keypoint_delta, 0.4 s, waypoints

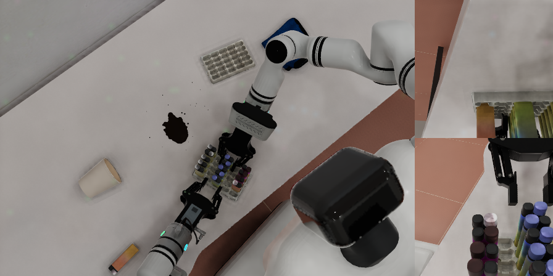R 51 1183 251, -33 76 -56, -86 0 51, 26. L 7 1130 181, 45 52 73, -85 -1 53, 31. Camera 1203, 0 97 26, 100 0 0

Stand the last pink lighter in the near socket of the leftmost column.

R500500500504500498496500502 L440471452509506492480538480
